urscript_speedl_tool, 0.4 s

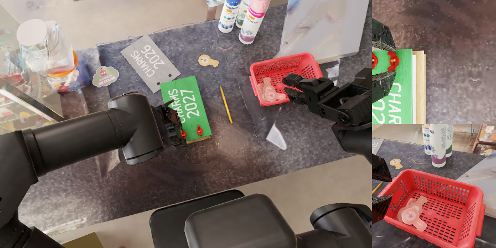R 301 787 331, -35 77 54, 42 64 -64, 24. L -12 841 192, 27 96 8, -25 -1 97, 33. Camera 931, 0 97 26, 100 0 0

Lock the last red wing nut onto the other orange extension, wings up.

speedl(in_tool([0.000, 0.000, 0.000, 0.00, 0.00, 0.00]), a=5) # right
rq_move(191) # right
speedl(in_tool([0.000, -0.002, -0.001, 0.02, 0.00, -0.01]), a=5) # left
rq_move(125) # left
